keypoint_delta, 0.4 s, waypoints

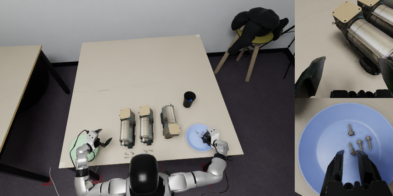R 340 1115 382, -32 75 58, 89 3 45, 19. L -265 1009 366, 57 39 73, 79 -1 -61, 81. Camera 1174, -2 85 52, 100 2 0

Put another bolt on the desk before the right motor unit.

R503505492503503501512501502 L483498488496494515480494509
